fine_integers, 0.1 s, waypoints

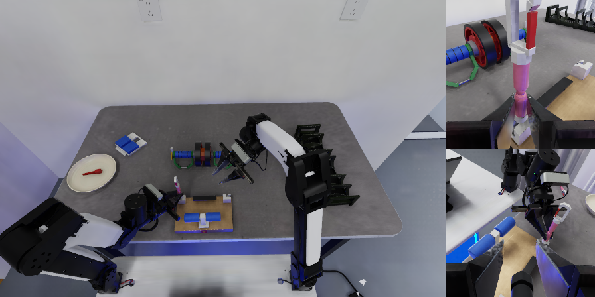R 264 -42 205, -46 77 -45, 81 57 14, 33. L 272 104 85, 71 -63 -32, -66 -75 0, 13. Camera -126 -53 815, 64 -1 -76, -1 -100 0
26438,-4191,20466,-8920,-19192,-7366,3275,27184,10440,8532,21171,-8008,15120,1258

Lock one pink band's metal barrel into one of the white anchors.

26455,-4182,20537,-8927,-19291,-7376,3400,27819,10214,8286,22044,-7600,13164,0
